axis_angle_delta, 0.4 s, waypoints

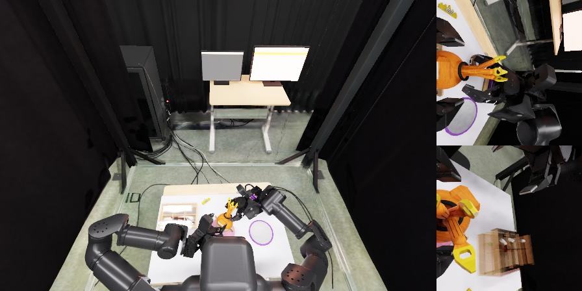R 397 -51 178, -31 83 -46, 94 20 -28, 84. L 334 1 253, 69 -59 -43, -65 -76 0, 73. Camera -42 38 1211, 68 -4 -73, -3 -100 2

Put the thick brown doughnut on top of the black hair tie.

right position: 1.8 -8.0 0.2; gripper: 8.5
left position: 0.0 0.0 0.0; rotation: 0.64 0.31 -0.71 0.1; gripper: 7.4
